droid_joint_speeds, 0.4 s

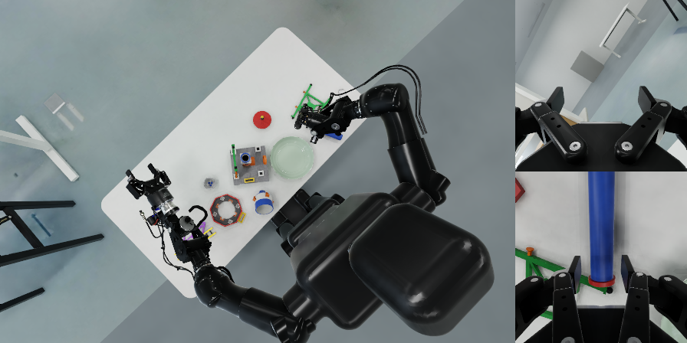R joints 84 -25 -38 82 -40 41 -38, 315 -313 49, -2 -29 -96, -40 88 -26, 46. L joints -46 23 -35 -40 -11 -14 -20, 645 321 264, 99 -11 0, -6 -56 -83, 88. Camera 274 85 1173, 8 -6 -99, -69 -73 -1

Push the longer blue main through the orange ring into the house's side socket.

[0.03, 0.20, -0.30, -0.13, 0.07, -0.16, 0.21, 0.48, 0.00, 0.00, 0.00, 0.00, 0.00, 0.00, 0.00, 0.00]
